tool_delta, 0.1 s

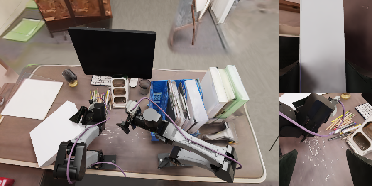R -85 696 298, -88 19 43, 44 0 90, 87. L -387 836 341, -90 23 36, 32 93 20, 63. Camera 976, 0 84 54, 100 0 0

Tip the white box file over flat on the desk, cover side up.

R500500500500500500501 L495522499507496508460
